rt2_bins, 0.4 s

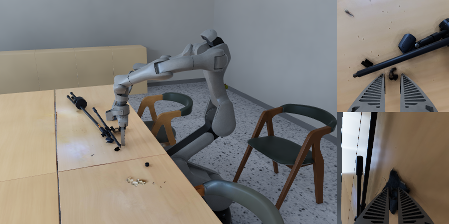R 431 -457 38, 54 45 -71, -55 -45 -70, 21. L 399 56 23, 1 0 -100, -11 -99 0, 41. Base. Camera 492 1762 831, -20 -92 -34, -98 21 0

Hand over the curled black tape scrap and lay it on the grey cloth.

0 128 128 128 128 128 128 209 127 128 125 127 129 129 165 128 128 128
